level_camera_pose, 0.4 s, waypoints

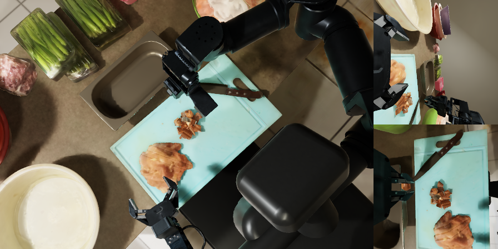R -21 910 252, -3 100 2, -76 -1 -65, 20. L -120 873 -38, -53 24 81, 84 1 55, 107. Camera 1012, 0 99 16, 100 0 0
R495727313497600502424499435020 L470718240447524581584501555107

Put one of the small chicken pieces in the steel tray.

R484727328501600508403503475015
